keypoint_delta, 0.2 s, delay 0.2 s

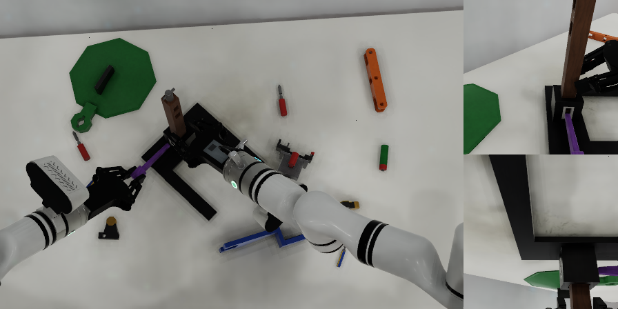R -80 955 334, -63 50 59, -68 1 -73, 33. L -173 998 264, 52 64 56, 73 0 -68, 14. Camera 1038, 0 96 29, 100 0 0

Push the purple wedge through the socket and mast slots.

R492506505502500503496499497 L500500500490501509510501490
